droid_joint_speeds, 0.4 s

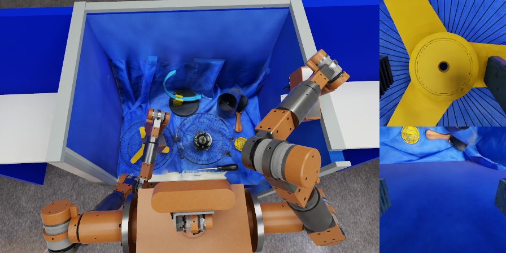R joints 64 123 46 105 -125 -67 40, 383 -370 476, 30 -2 -95, 95 1 30, 88. L joints 55 109 101 74 35 -124 70, 383 200 45, -13 41 -91, 96 29 0, 76. Camera -2 7 1238, 37 -2 -93, -5 -100 0

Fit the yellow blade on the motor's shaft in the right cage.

[0.00, 0.00, 0.00, 0.00, 0.00, 0.00, 0.00, 0.00, 0.00, 0.00, -0.01, 0.00, 0.00, 0.00, -0.01, 0.39]
